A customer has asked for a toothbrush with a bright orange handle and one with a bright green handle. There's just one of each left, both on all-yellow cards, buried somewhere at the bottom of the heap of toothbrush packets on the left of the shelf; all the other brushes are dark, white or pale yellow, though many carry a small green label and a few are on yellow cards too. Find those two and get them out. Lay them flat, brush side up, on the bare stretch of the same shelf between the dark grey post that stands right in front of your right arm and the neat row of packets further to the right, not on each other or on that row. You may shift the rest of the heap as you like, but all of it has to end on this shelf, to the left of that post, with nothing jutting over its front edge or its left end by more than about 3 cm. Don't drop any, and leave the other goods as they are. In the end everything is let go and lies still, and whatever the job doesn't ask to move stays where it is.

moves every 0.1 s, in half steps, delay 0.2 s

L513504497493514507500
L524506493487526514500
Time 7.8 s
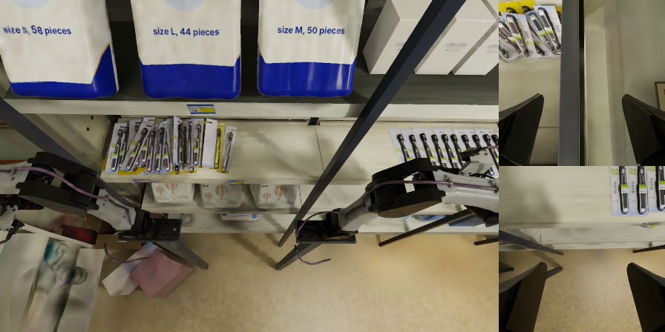C563 R645671326502557582600500498087 L349672326499589546400499498087

L535508491481538521500
L545508491479544524500
L547504489478548528500
L548504487476548530500
L544506485476550530500
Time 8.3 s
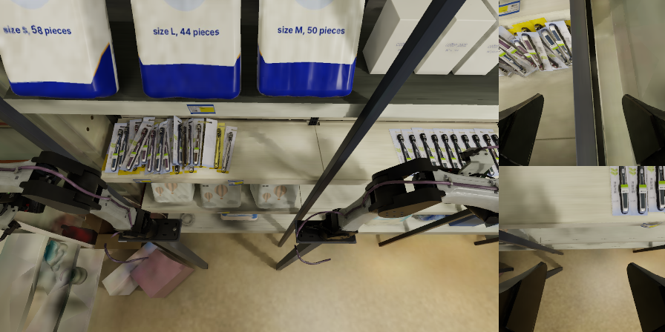C563 R645671326502557582600500498087 L353674325499592539401493514087

L544508485476550530500
L540508484476550528500
L540510484476548530500
L539510481474548529500
L537510481474548529500
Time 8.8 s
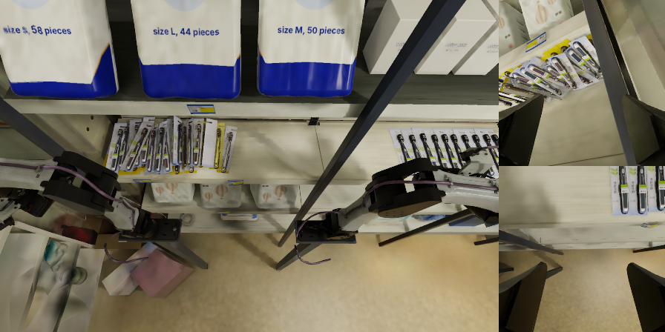C563 R645671326502557582600500498087 L361675323494596527412482543087

L535506481474548529500
L533508480474548529500
L533510480474548529500
L531508480476548530500
L529508479476548530500
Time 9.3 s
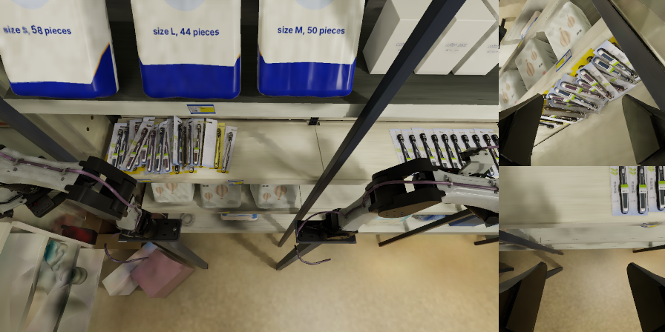C563 R645671326502557582600500498087 L370677322486597517431478569087

L526508481473548531500
L526508481473548531500
L524508481473546531500
L524508482475544532500
L524508484475544532500
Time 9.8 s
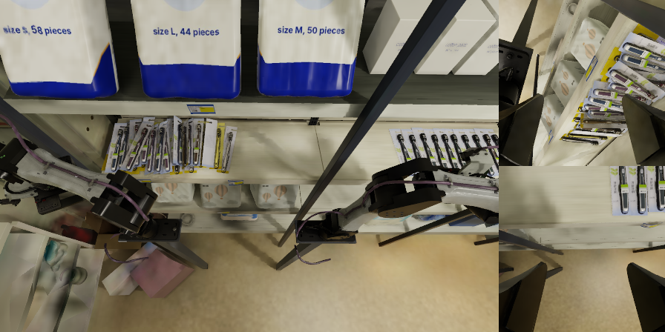C563 R645671326502557582600500498087 L378679320475596510459480589087

L522508490478544530500
L522506494481542531500
L520508502483542531500
L521508508487542532500
L521508519489540533500
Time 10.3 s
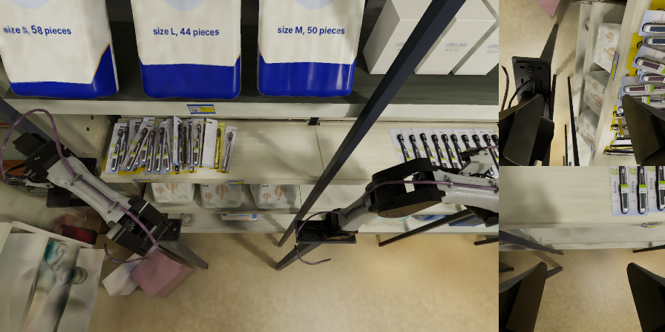C563 R645671326502557582600500498087 L387681319463593509490487599087

L519508524493538533500
L520508533497534532500
L519508537504528531500
L519508547508528530500
L520508553512528529500
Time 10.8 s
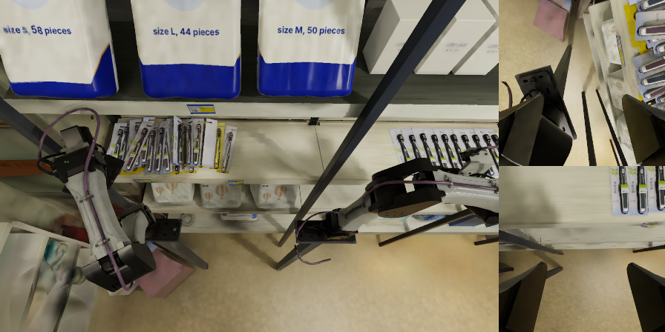C563 R645671326502557582600500498087 L396684324454587519529494596087

L522508564517528528500
L524506572521528527500
L527508579523528525500
L528508583524530523500
L529508590522532521500
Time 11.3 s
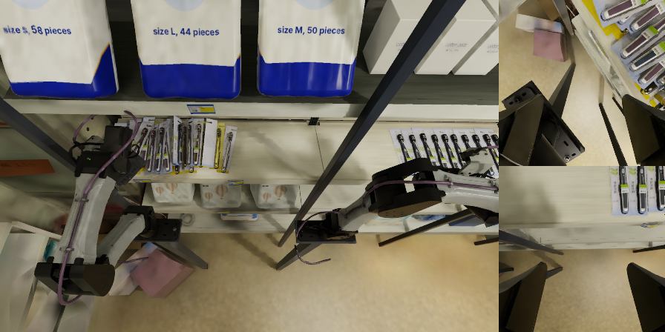C563 R645671326502557582600500498087 L405688334452580537557497582087

L530506594522536521500
L526504601521540519500
L523504607519544516500
L514496589518534512500
L516496593515536507476
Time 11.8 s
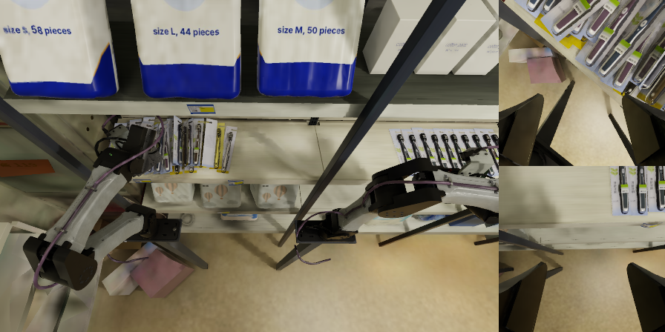C563 R645671326502557582600500498087 L413692349456572553576499565087

L514498599512538502476
L514500593510538502486
L515500597508540500480
L518500604509544498481
L513496605511542498488
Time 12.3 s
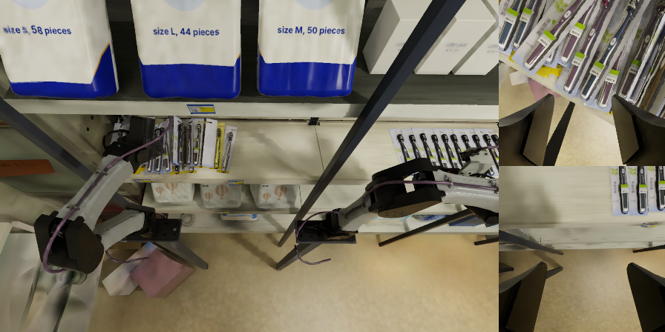C563 R645671326502557582600500498087 L414696363465571561587502549060

L514486609513544497480
L517472608517542495481
L514464603519538496489
L514466591519534496500
L511468574519528498500
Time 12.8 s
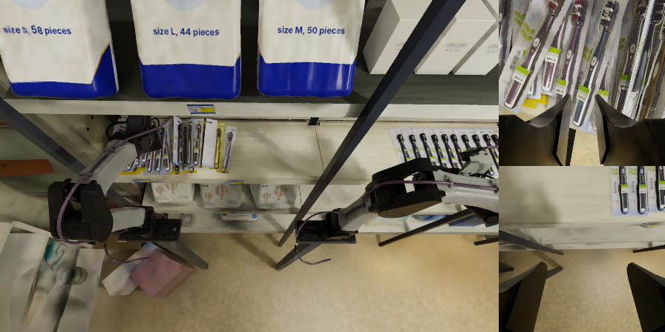C563 R645671326502557582600500498087 L415702375479576562595502530026

L508474559517526497500
L506478548517524497500
L505480544516522499500
L506484542516522499500
L505490538515522499500
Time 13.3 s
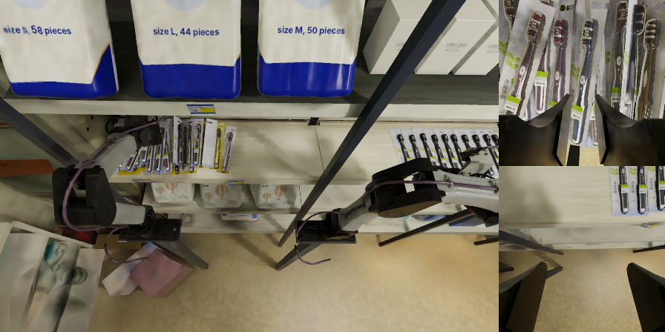C563 R645671326502557582600500498087 L416704382489576564599500516026

L503496533513522498500
L504496529510520500500
L505494526510516500500
L504490521510510500500
L502488521511506498500
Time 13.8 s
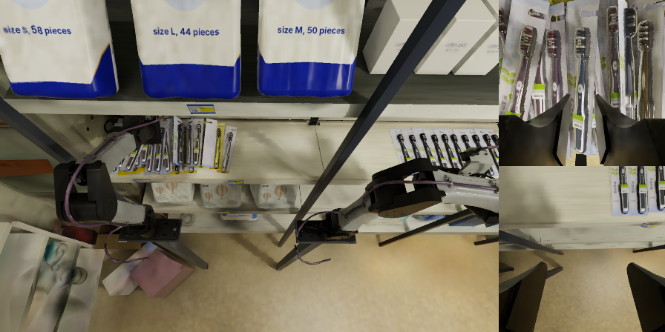C563 R645671326502557582600500498087 L416705384496575566600499507026

L500488520511506498500
L500488520510504500500
L500488520510504500500
L500488520510504500500
L500488520510504500500
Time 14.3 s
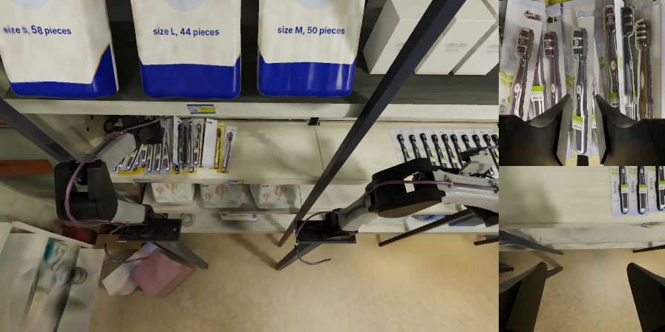C563 R645671326502558582600500498087 L417705385498575566600499505026

L500488520510504500500
L500488520510504500500
L500488520510504500500
L501490516510504500500
L500492512506502499500
L499496506
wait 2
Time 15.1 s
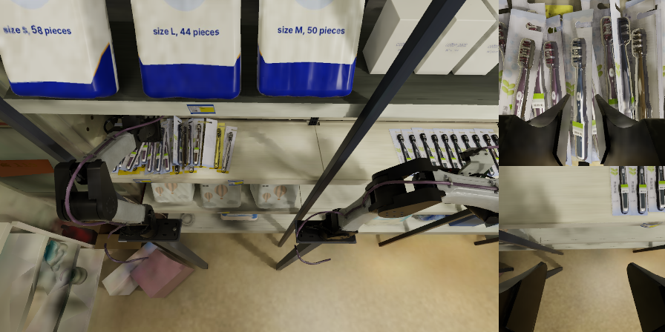C563 R645671326502558582600500498087 L417704387499572569600499503026

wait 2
L501520504502500500511
L500536508500500500511
L501548506500500500507
L501538506
L501526506
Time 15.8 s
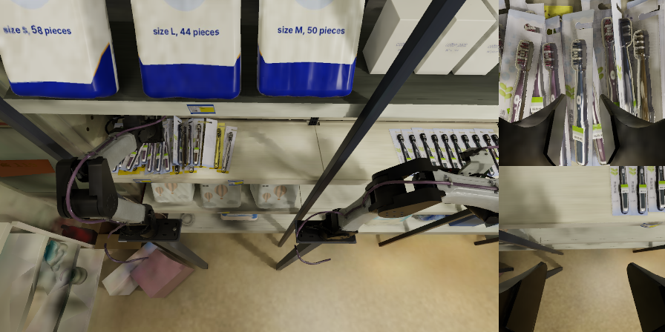C563 R645671326502558582600500498087 L417707388499573569600499503036

L500518508
L501520504
L502516500
L502516500
L502516500
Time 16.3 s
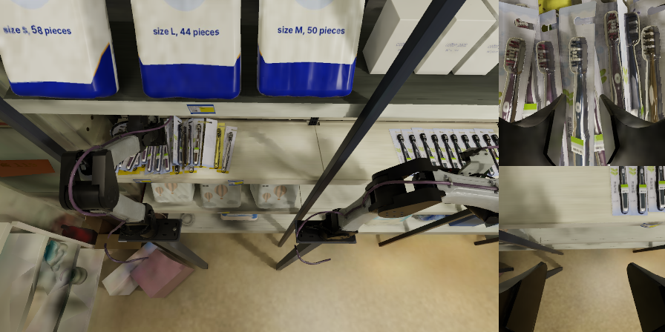C563 R645671326502558582600500498087 L417713388499572569600499503036

L502520498
L503522496
L501516496
L503510496
L503506496
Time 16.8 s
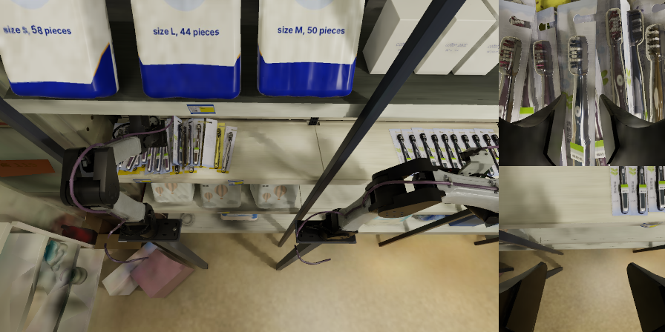C563 R645671326502558582600500498087 L417715389499572569600499503036

L503506496
L501506494
L501508494
L501508494
L501508494
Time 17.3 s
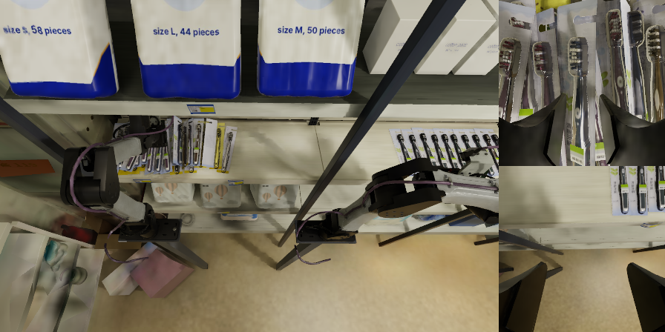C563 R645671326502558582600500498087 L417716389499571570600499503036

L501508494
L501508494
L501506494
L501504496
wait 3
L502504498
L502508498
L502508498
L502504500
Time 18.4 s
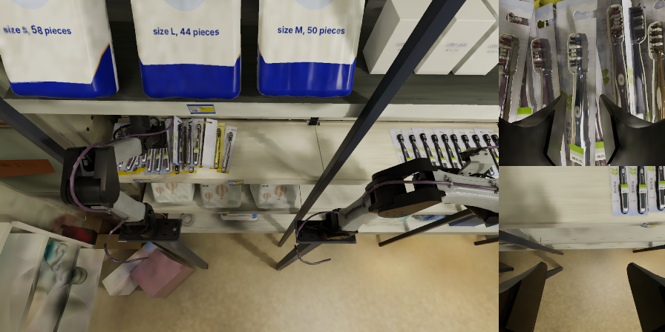C563 R645671326502558582600500498087 L417717388499572569600499503036

L502500500500500500464
L502500500500500500464
L500502500500500500475
L500502500500500500475
L500502500500500500475
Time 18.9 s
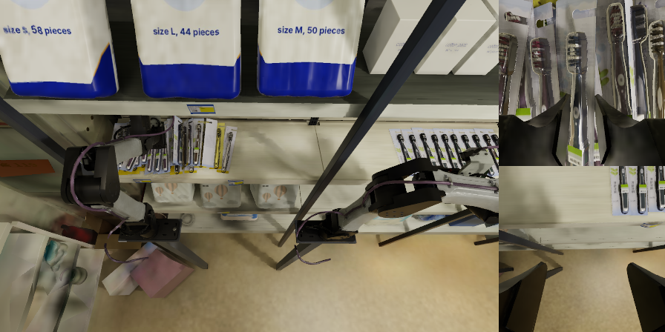C563 R645671326502558582600500498087 L417717388499572570600499503027

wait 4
L511480498
L521460498
L521418498
L518378500
L535376507
L559400502
L556448487496494501490
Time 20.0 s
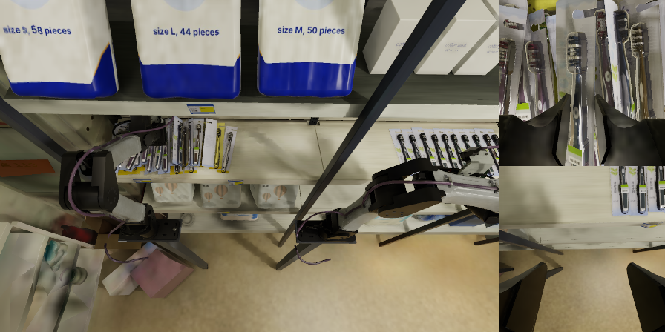C563 R645671326502558582600500498087 L420709389501572570600498500027

L556474485494490501490
L557474493498488502490
L571470504502488502490
L549470508504488501490
L545476509504486501490
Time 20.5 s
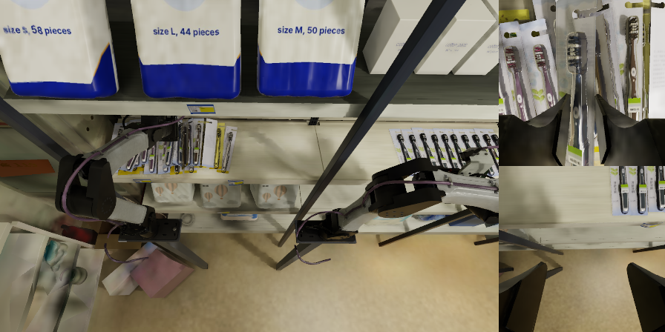C563 R645671326502558582600500498087 L435703388504573568600498496027

L551478508504484503490
L571478511504486503490
L555474511504488501490
L547474510506486501490
L553474511506486501490
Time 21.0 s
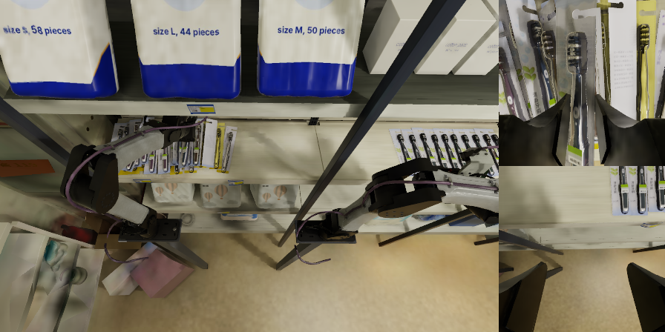C563 R645671326502558582600500498087 L450704387505574568600498495027

L571478511505486503490
L555476509504488501490
L547486510504486501490
L549494508505486503490
L547496510505486503490
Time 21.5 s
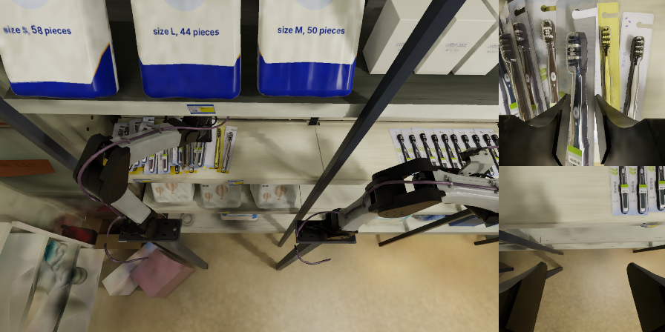C563 R645671326502558582600500498087 L464704388505573568600498495027

L535518507505490503490
L512534513508488502490
L503526517510488500490
L496530511508488500490
L494526511508490500490
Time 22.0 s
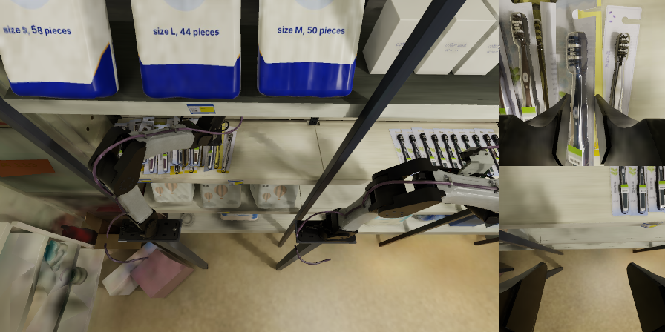C563 R645671326502558582600500498087 L471712388504574567600499496027

L495512513508490500517
L494506511508490502517
L493502507505490503515
L491496504505492503500
L491494504505492503500
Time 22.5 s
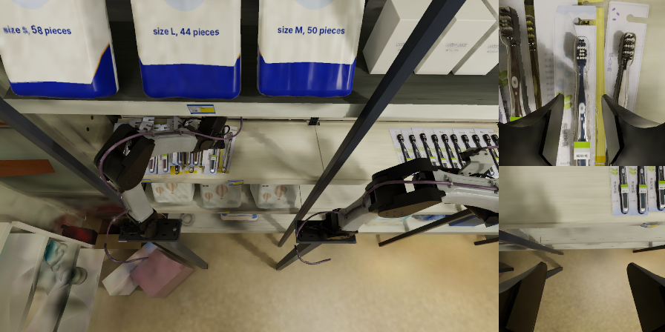C563 R645671326502558582600500498087 L472717388504573568600498497042

L491494504504492503500
L489494504504492503500
L489452504503492505500
L489410502503492505500
L462392498504490503500
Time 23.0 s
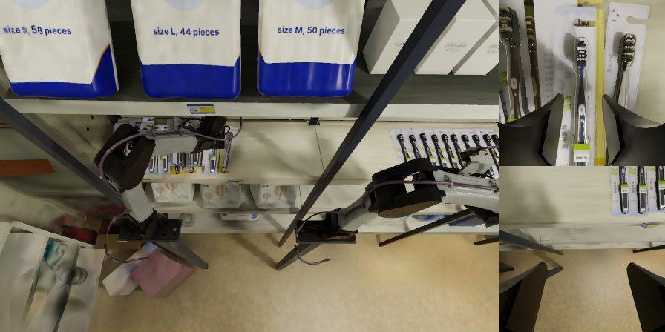C563 R645671326502558582600500498087 L472717389504573568600498497042

L437380499508486502500
L409408494506486501494
L397444487501486504494
L394474478497490505500
L424490472494496507500
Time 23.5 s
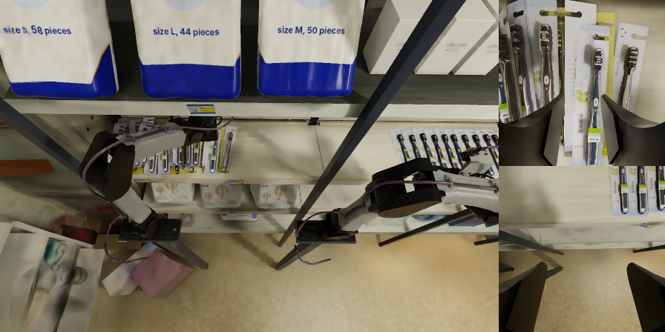C563 R645671326502558582600500498087 L464703390501571571600496503039

L430488473497496505495
L427482477499498504495
L411478478500494502500
L432474484
L438476485502498502500
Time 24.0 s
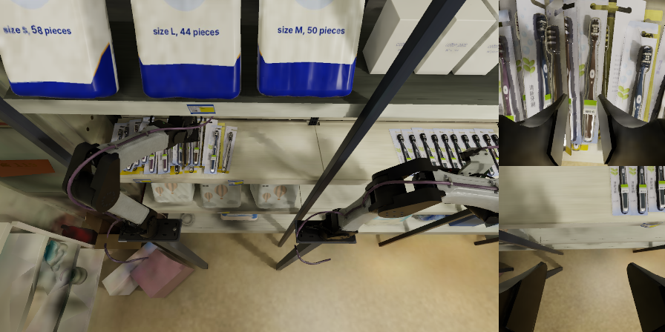C563 R645671326502558582600500498087 L447703387495573569600498509032

L433482480500498502500
L417482479
L434478482502498502500
L450484484502500500493
L458490485502502500493
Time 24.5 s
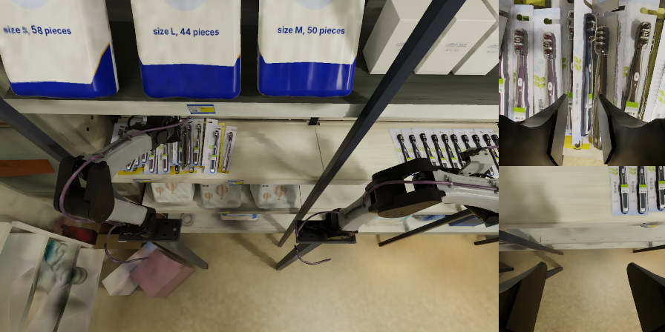C563 R645671326502558582600500498087 L430702385490573568599499516032

L454494484
L459486492504500501500
L478480498508502502500
L491484502508502502500
L498492502508502500500
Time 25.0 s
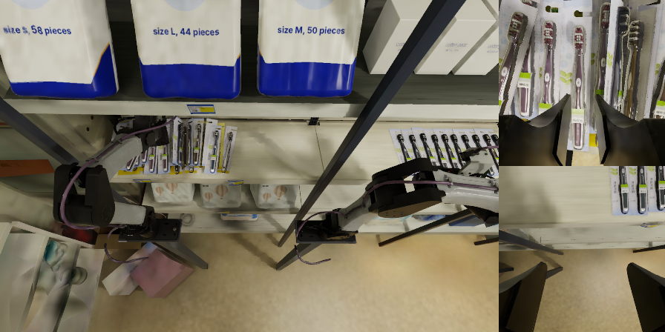C563 R645671326502558582600500498087 L421704383489574566598499518026

L498494502508500500500
L497496504508500500500
L497496505508500502500
L497498505506500501500
L497498505
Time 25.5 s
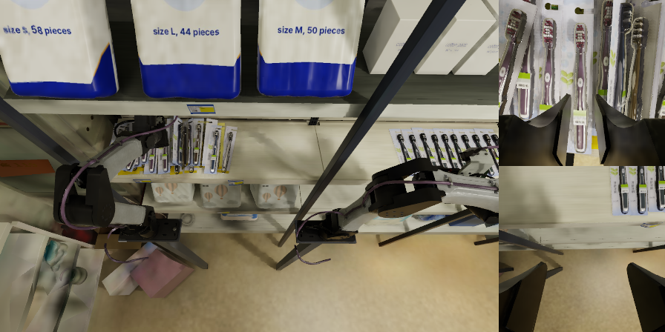C563 R645671326502558582600500498087 L421707382490574567599499516026

L497496505
L497494504
L498494502
L496494501
L496494499
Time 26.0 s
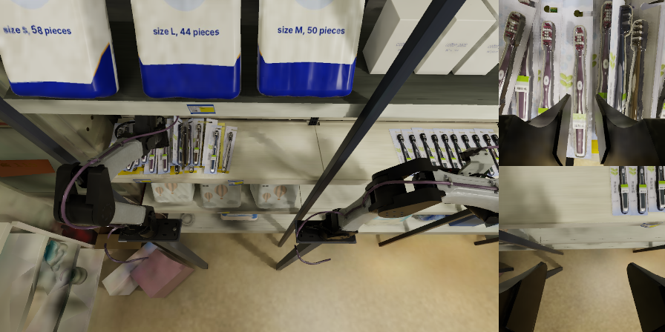C563 R645671326502558582600500498087 L421707383490573568599499516026

L496494499
L496494499
L498494500
L496494499
L498494500
L498494500
L498494500
L496494499
L496514499
L495532497502502500500
L493542496
L494528501
L498514512506502499500
L499506514508502500500
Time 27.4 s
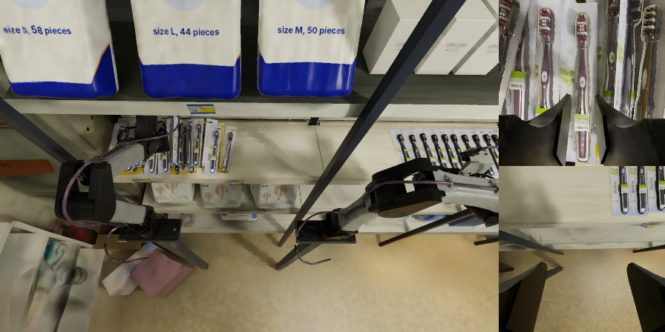C563 R645671326502558582600500498087 L420714381490574567599499516026

L498510510
L499508506
L498506508
L498506508
L499510506
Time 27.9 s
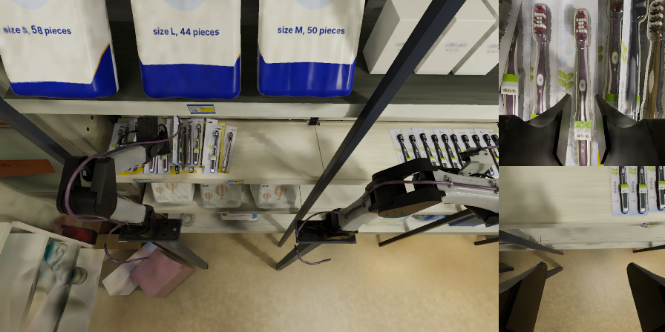C563 R645671326502558582600500498087 L420717381491573568599499515026

L499512504
L499506504
L499500504
hold
hold
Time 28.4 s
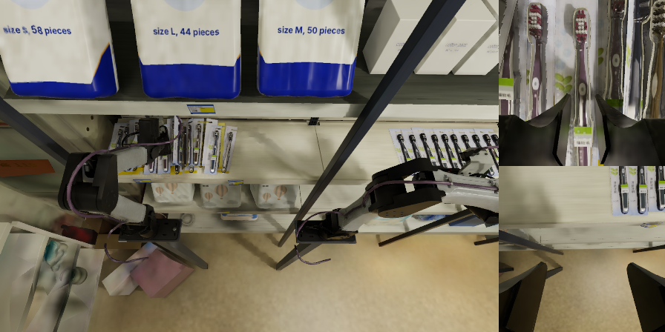C563 R645671326502558582600500498087 L420720382491572569599499515026

hold
L498500500500500500475
L498500500500500500475
L498500500498500500483
L498500500498500502483
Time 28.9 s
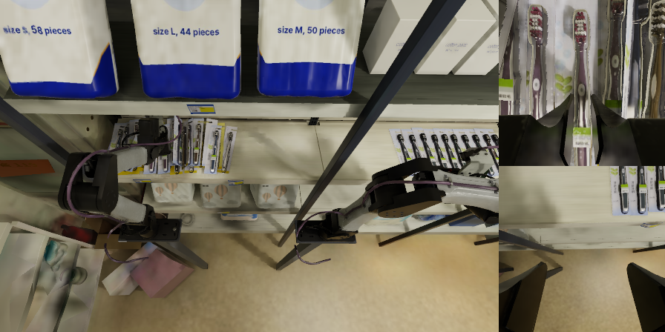C563 R645671326502558582600500498087 L420720382491572569599498515018

L498500500498500502483
L502474498
L508450500
L510406500
L510364502
L537372508504502499490
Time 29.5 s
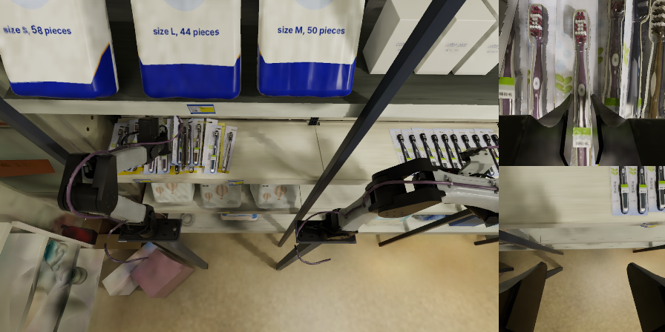C563 R645671326502558582600500498087 L420718382491573568599499515018

L561404500502504500490
L560454486494502501490
L560476486491498502490
L562476498498496502490
L576476509502496502490
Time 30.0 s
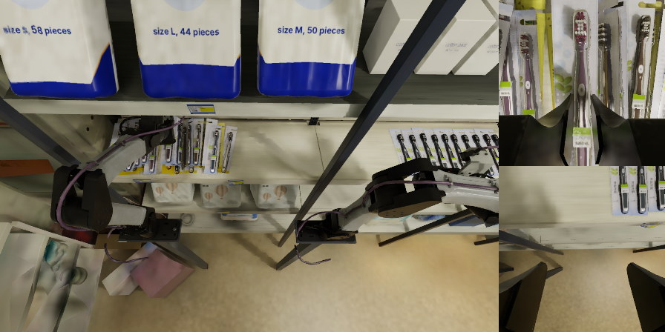C563 R645671326502558582600500498087 L431702383497572570600498507018

L555478511502494500490
L554476513504492501490
L560472514506494501490
L576472516506496501490
L558472514506496501490
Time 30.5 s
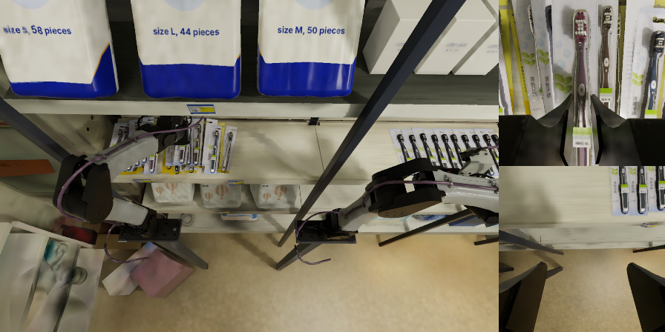C563 R645671326502558582600500498087 L445702383500574568600498502018

L550490514504492501490
L552506515504492501490
L546506514504494501490
L531518517508494500490
L516526524513490497490
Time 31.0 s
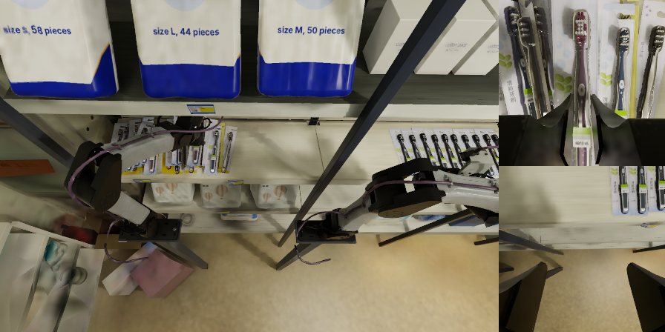C563 R645671326502558582600500498087 L458706383502575566600500497018

L507530524515490497490
L502542513511492498490
L502536511509492498490
L505514513511492498517
L505510507506494499517
